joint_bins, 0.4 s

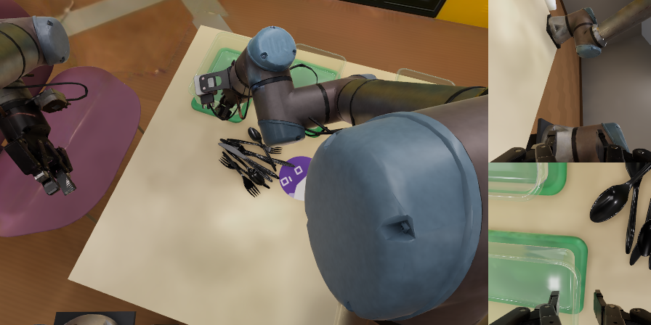R joints 104 -66 114 -159 -75 306, 558 43 73, 29 34 -90, -92 35 -17, 41. L joints 95 -68 102 -51 -118 276, 287 333 187, -80 -53 -27, -35 6 93, 46. Camera 67 -5 769, 42 -1 -91, -1 -100 0

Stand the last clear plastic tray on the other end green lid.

127 119 129 136 128 127 134 128 128 128 128 128 128 135
